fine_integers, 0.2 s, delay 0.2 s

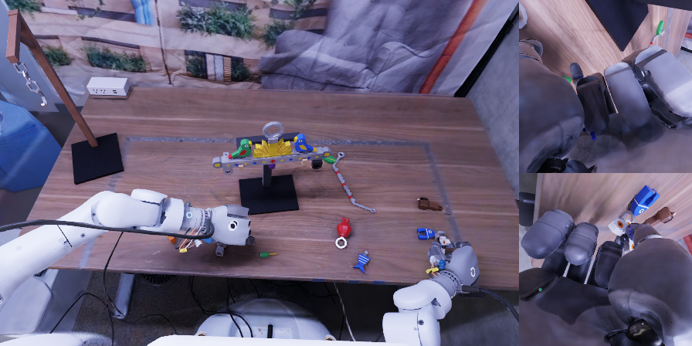R 413 -443 63, 66 -2 -75, 4 100 2, 7, tips -43 -157 234, -43 -170 235, -19 -135 143, 4 -133 146, 21 -137 140. L 400 94 60, 52 3 -85, 22 -97 10, 41, tips -83 141 217, -84 193 218, -35 141 113, -14 141 110, 7 145 107. Camera 30 10 881, 58 4 -81, 6 -100 0
41250,-44280,6326,618,24136,4,733,-4330,-15660,23412,-4269,-17031,23484,-1881,-13519,14332,427,-13264,14612,2117,-13676,13966,40017,9382,5983,29663,3714,8480,4107,-8337,14102,21722,-8374,19283,21774,-3503,14150,11336,-1358,14129,10956,712,14507,10727

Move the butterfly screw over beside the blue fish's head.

42671,-38834,6403,379,24277,-72,0,-4335,-15651,23417,-4282,-17070,23502,-1879,-13514,14339,430,-13258,14624,2118,-13675,13967,39658,14956,5854,30078,5762,7907,3537,-8203,14381,21677,-8300,19112,21760,-3503,14150,11336,-1360,14134,10948,710,14517,10714
